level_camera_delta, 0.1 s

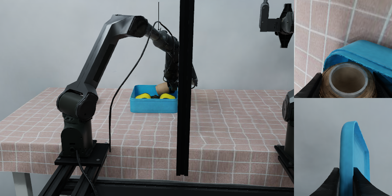R 479 111 1101, 21 17 96, 3 -98 17, 10. L 95 357 1209, 0 83 56, 11 56 -82, 44. Camera 419, 0 32 95, 100 1 0

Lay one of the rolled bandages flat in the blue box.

R500500500500500500490 L502513499499501500489
